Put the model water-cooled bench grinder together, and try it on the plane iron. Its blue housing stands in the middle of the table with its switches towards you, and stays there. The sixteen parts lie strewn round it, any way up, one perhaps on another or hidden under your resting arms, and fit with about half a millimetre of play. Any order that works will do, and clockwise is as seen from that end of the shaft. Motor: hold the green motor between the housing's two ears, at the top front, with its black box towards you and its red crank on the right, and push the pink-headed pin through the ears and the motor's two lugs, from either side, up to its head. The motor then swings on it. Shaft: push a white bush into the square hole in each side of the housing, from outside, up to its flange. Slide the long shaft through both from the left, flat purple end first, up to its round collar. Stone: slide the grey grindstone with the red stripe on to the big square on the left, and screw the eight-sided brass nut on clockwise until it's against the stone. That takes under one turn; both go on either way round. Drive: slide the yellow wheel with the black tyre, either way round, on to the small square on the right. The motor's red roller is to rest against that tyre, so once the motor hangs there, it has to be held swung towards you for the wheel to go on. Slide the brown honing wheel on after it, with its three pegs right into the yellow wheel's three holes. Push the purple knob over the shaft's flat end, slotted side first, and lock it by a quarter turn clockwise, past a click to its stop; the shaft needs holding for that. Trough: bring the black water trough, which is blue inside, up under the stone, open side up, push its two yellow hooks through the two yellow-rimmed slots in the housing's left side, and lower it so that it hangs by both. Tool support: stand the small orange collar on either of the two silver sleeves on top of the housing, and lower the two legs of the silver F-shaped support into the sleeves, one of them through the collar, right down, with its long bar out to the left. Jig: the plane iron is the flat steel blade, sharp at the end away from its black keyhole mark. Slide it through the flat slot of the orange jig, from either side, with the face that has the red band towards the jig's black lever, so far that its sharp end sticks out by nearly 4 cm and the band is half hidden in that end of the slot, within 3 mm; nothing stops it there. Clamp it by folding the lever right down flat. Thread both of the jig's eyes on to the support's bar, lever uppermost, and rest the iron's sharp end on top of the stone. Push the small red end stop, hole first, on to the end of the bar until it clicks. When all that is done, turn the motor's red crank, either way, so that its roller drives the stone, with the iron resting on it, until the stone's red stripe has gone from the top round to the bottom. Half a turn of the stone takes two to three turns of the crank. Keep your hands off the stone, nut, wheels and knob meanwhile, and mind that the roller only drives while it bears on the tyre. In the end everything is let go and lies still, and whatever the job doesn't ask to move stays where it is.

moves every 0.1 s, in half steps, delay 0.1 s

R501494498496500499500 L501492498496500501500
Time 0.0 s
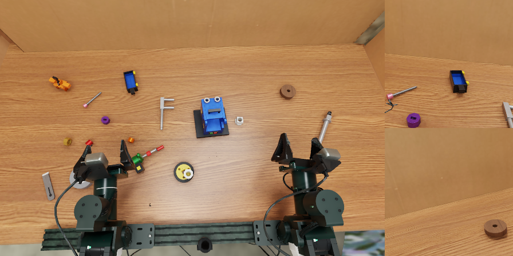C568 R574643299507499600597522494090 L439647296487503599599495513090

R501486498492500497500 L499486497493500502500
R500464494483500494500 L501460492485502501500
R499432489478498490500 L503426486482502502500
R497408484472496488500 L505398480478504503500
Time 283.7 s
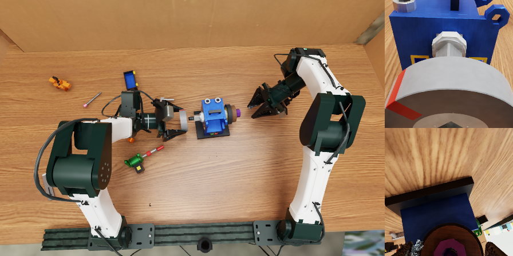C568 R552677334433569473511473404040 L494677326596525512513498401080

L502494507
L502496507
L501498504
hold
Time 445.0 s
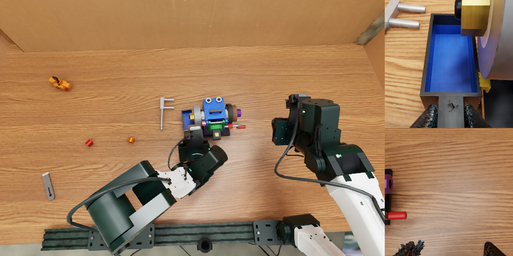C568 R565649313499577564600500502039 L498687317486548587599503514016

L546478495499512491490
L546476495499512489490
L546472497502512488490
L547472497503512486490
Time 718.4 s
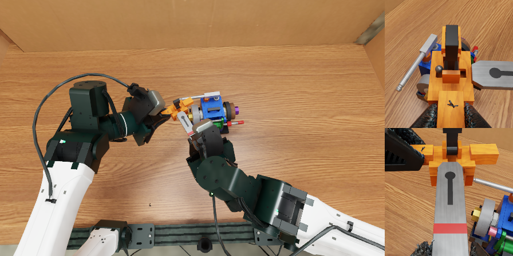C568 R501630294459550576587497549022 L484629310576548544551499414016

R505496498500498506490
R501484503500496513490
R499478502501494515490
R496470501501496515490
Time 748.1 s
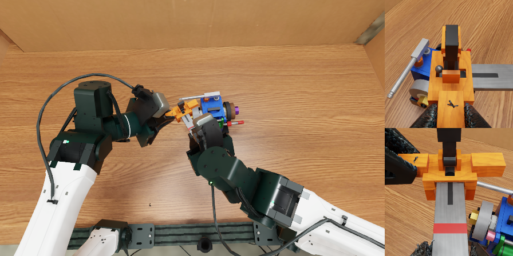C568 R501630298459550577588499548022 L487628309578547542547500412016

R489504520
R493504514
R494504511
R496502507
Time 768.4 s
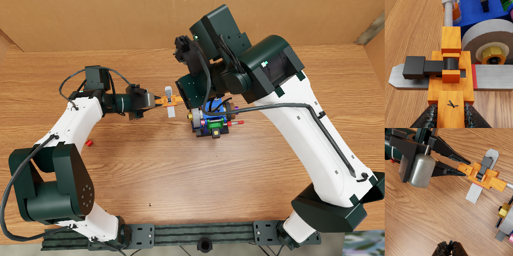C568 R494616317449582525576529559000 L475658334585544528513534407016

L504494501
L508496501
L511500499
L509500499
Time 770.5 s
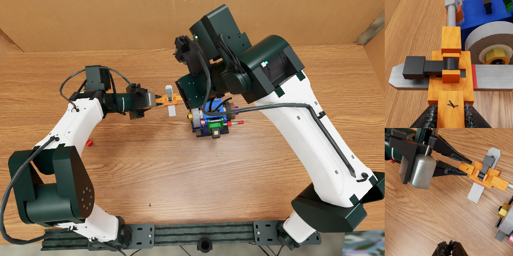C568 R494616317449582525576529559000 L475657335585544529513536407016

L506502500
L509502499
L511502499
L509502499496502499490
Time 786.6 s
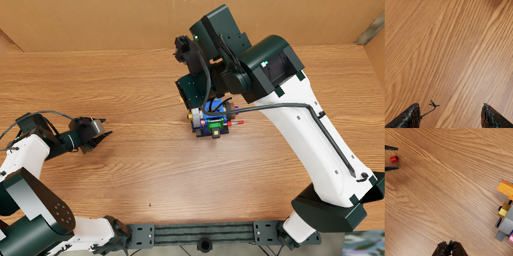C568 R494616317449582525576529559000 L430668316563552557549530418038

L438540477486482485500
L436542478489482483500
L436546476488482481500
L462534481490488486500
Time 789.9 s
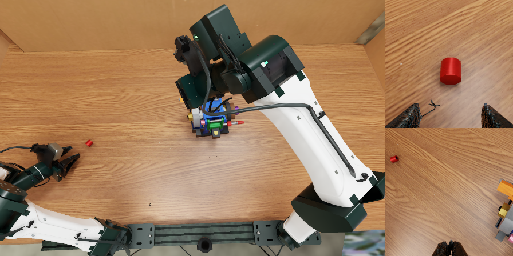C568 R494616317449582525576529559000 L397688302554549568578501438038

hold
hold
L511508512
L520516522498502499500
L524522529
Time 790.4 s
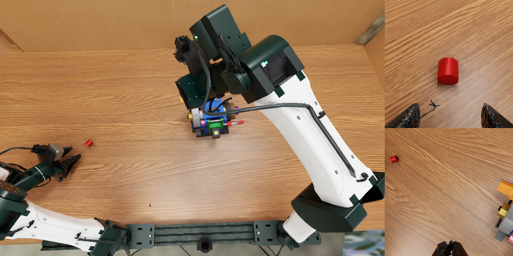C568 R494616317449582525576529559000 L398689302554549569578500438038

L528520535
L521514526495500496500
L518512521496500494500
L516512522
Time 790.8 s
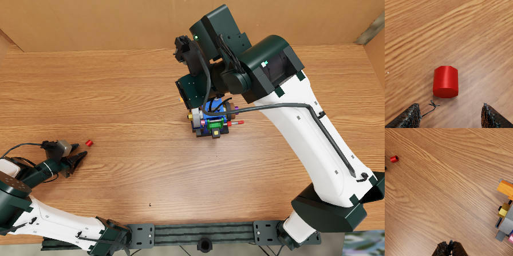C568 R494616317449582525576529559000 L401692306554549568578501437038

L517512523
L515506518
L511504517
L509506516
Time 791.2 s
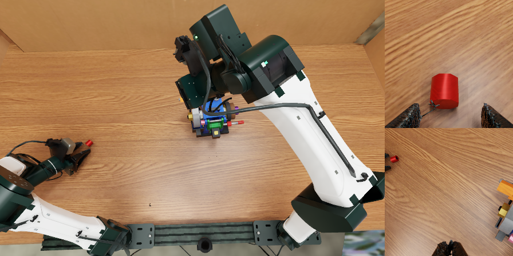C568 R494616317449582525576529559000 L403694308555549568578500437038

L512508519
L514508520
L513506517
L511504512
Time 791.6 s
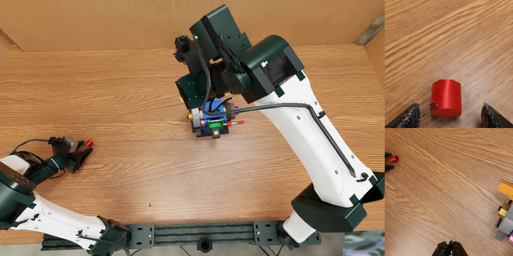C568 R494616317449582525576529559000 L404695309555549568578500437038

L507502511
L505500510
L503500510
L504500508
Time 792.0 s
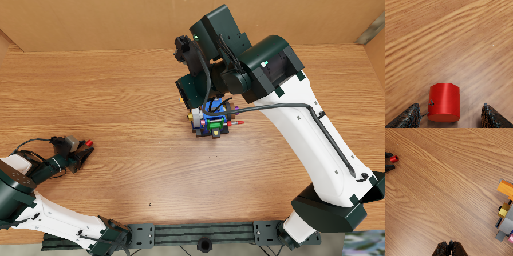C568 R494616317449582525576529559000 L405696310555549568578499438038

L503500510
L502500507
L501500504
hold
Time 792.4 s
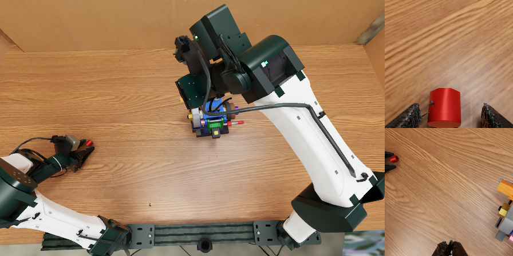C568 R494616317449582525576529559000 L405696311555549567578499437038

hold
L499498502500500500461
L499498502500500500461
L497498501500500500482
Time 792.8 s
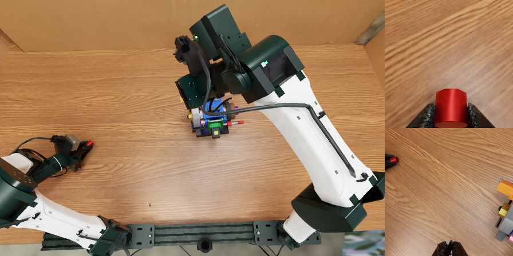C568 R494616317449582525576529559000 L405696311555549567578498437019

L497500501502500501481
L497498501501500503481
hold
hold
hold
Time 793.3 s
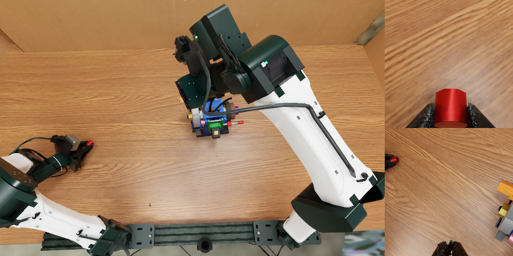C568 R494616317449582525576529559000 L405696311555549567578499437019

hold
L500492500
L500486500
L505472504500502500490
L508456509502504501490
L523438527505510504490
L531426546511516510490
L544428557513522513490
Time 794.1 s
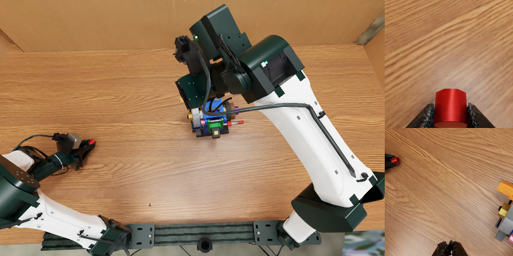C568 R494616317449582525576529559000 L408694311558549565576496435019

L551436560511522510490
L553444556510522508490
L556446553511522506490
L556444551513522506490
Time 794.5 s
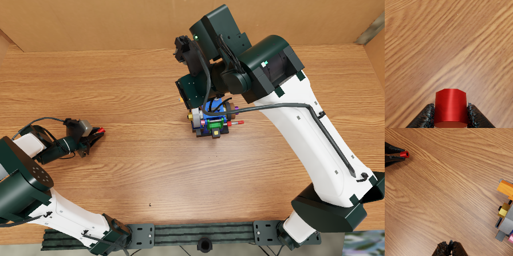C568 R494616317449582525576529559000 L419686321565549557565503424019

L562442549514522507490
L538450536511514506490
L541448533511512504490
L549446536513514505490
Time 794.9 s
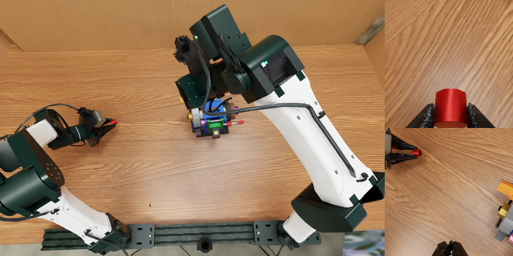C568 R494616317449582525576529559000 L430683327571549550555506417019

L562442540515520505490
L543448534515514505490
L543446529515514505490
L553444529513516505490
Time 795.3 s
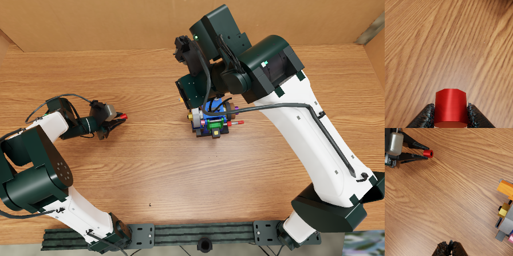C568 R494616317449582525576529559000 L439680331575549544546509412019

L567438534518520504490
L548446525514514503490
L548446521514512503490
L555442523516514503490
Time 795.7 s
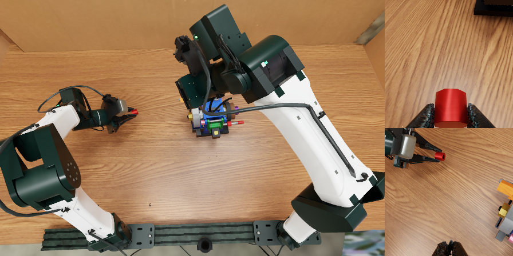C568 R494616317449582525576529559000 L450676334579548538536512408019

L569436526518518502490
L550442521516514503490
L550444515515512501490
L557442513515514501490
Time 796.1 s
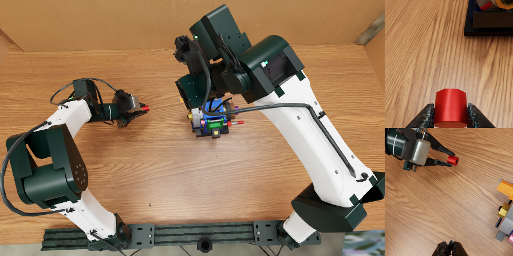C568 R494616317449582525576529559000 L460672336582548532527516405019

L571436514516518501490
L552442514515512501490
L543446511515508501490
L541450510513508500490
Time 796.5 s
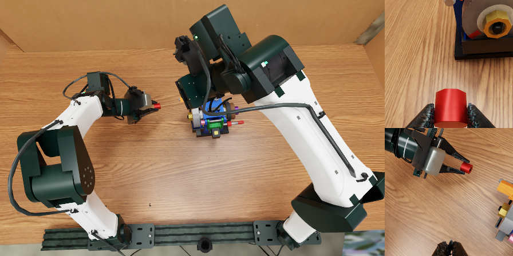C568 R494616317449582525576529559000 L471669336585547526519519404019

L542452508513508500490
L542452508513508500490
L524454510511504499490
L517456512511500499490
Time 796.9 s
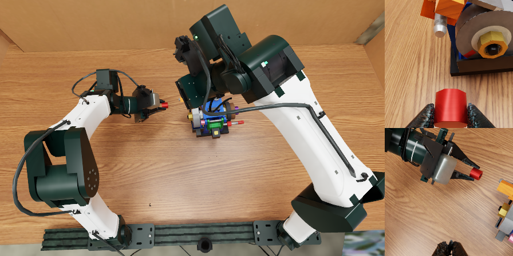C568 R494616317449582525576529559000 L477667336586546522514521403020

L517458512513500500490
L520460509511500499490
L520464505508500501490
L516466503
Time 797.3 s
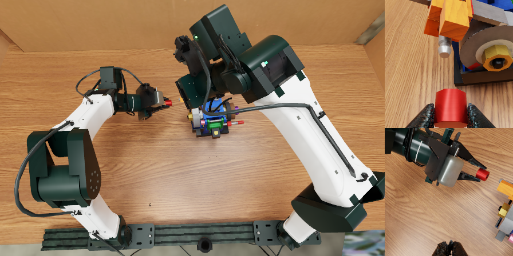C568 R494616317449582525576529559000 L481665337586545522513523404020

L509470503
L508472503
L508474503506498502490
L506476502506498502490
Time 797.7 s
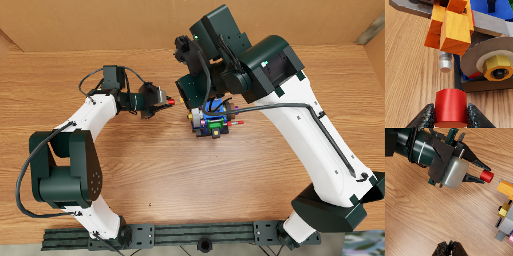C568 R494616317449582525576529559000 L483664338587545522513523404020

L502476501506498502490
L499478502506498502490
L497478501506498502490
L499478502506498502490
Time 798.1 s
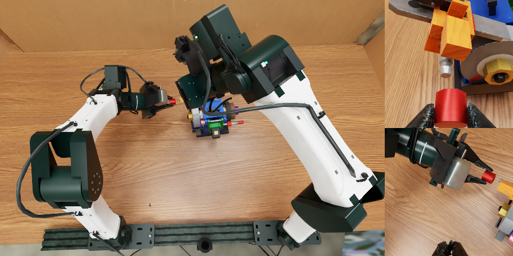C568 R494616317449582525576529559000 L483664338587544522513523403020

L499478502508498503490
L499480502506498502490
L498490499
hold
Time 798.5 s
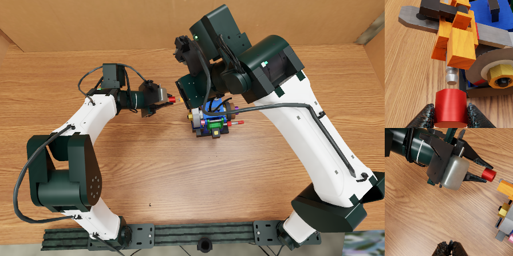C568 R494616317449582525576529559000 L483661338586544524513526404020

L499504497
hold
hold
hold
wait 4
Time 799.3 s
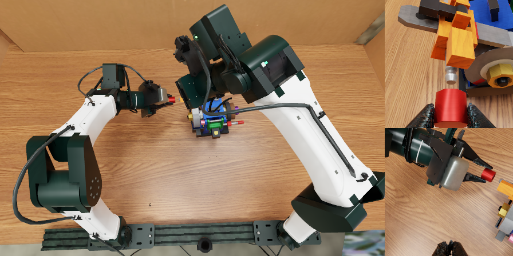C568 R494616317449582525576529559000 L483661338586545524513526404020

L502504501
L503508503
L508506503
L511504504
L510506501
L506506502
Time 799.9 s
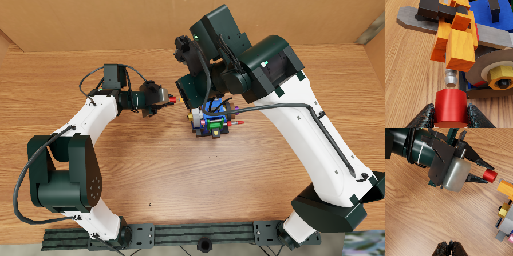C568 R494616317449582525576529559000 L484662338586544524513526404020

L503506503
L501506503
L501504503
L501504503
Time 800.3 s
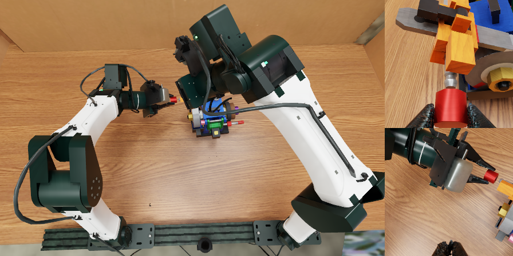C568 R494616317449582525576529559000 L485662338586544524514526404020

L501504503
L501504503
L502504501
L502504501
L500504500
L500504500
L500504500
L489506501
L483506500497500501490
L478506501
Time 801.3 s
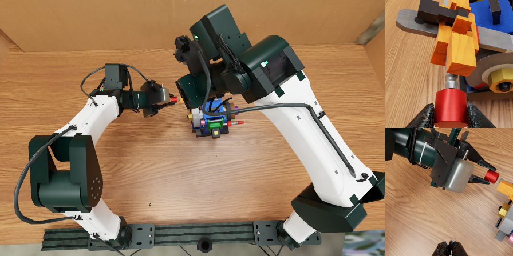C568 R494616317449582525576529559000 L485662338586544524513526404020

L479502505
L488498511
L500496513
L504494512
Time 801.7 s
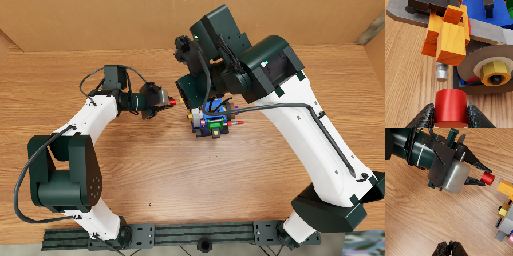C568 R494616317449582525576529559000 L484663337586546523513523404020

L507494511
L508496509
L506498506
L504498506
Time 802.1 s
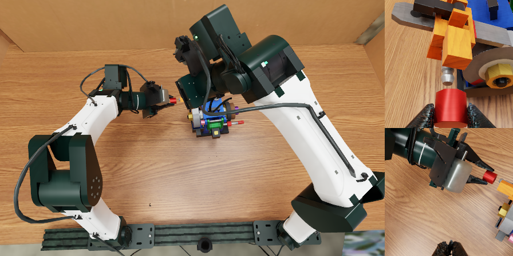C568 R494616317449582525576529559000 L484663338586545524513525404020

L501498504
L501498504
L501498504
L501498504
L501498504
L501498504
L501498504
L501498504
L501498504
L501498504
hold
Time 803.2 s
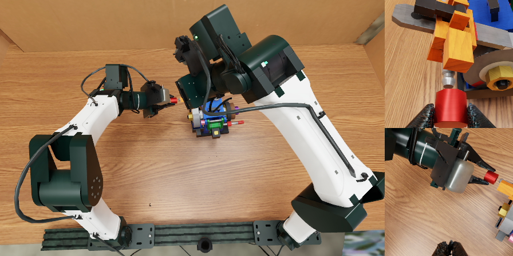C568 R494616317449582525576529559000 L485662338586545524513525404020

hold
hold
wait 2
L504500501
L506500502
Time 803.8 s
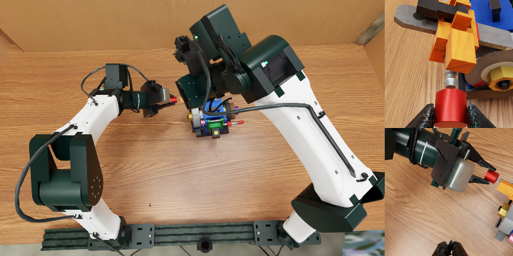C568 R494616317449582525576529559000 L485662338586545524513525404020

L506500500
L504500499
L504500499
L506500500
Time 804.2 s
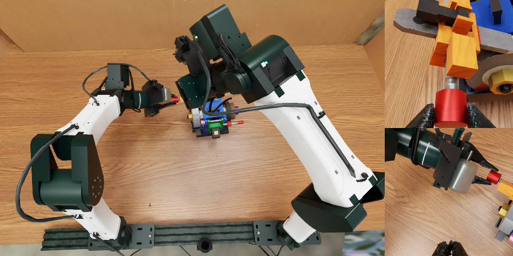C568 R494616317449582525576529559000 L486662339586545524513526404020

L506500500
L504502499
L504502499
L504502499
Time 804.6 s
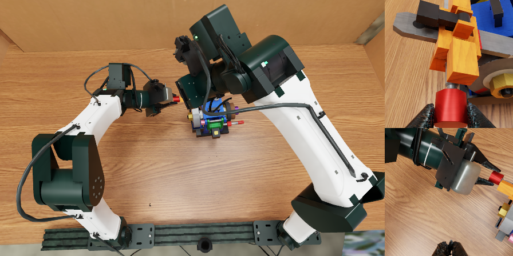C568 R494616317449582525576529559000 L487662339586545524513526404020

L506502500
L504502499
hold
hold
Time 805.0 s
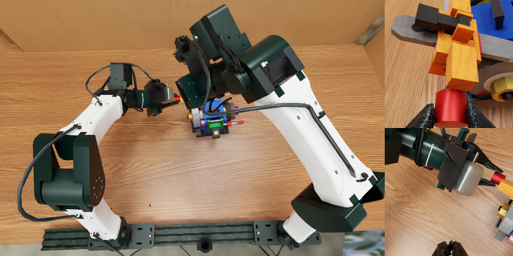C568 R494616317449582525576529559000 L488662339586545524513526404020

hold
L503502499
L504500499
L507500498501502498490
L509500499
L511498498
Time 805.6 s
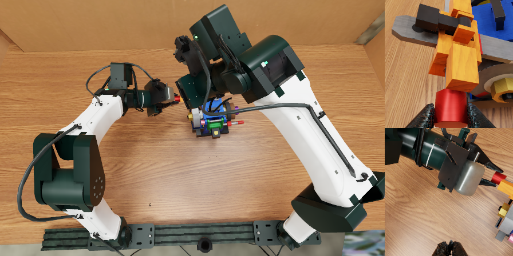C568 R494616317449582525576529559000 L488662339586545524513525404020

L512498496
L510498495
L510498495499502497490
L511498493
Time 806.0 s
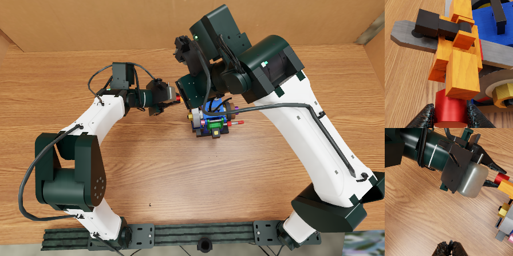C568 R494616317449582525576529559000 L489662339586545524513526404020

L513498492
L513498492
L513498492
L513498492
